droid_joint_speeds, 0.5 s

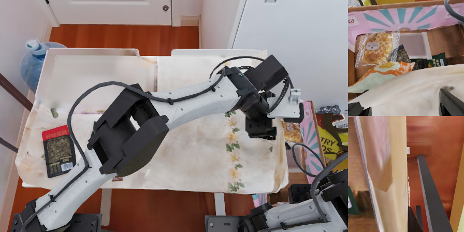R joints -67 98 20 -12 -2 23, 72 -382 -89, 4 1 -100, -100 0 -4, 4. L joints -57 144 119 -36 25 33, 264 -307 37, -10 -61 -79, -99 13 3, 64. Camera -24 -51 707, 42 1 -91, 1 -100 0

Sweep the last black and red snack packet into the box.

[0.00, 0.00, 0.00, 0.00, 0.00, 0.00, 1.00, 0.13, -0.44, -0.66, 0.03, -0.05, 0.15, 0.34]
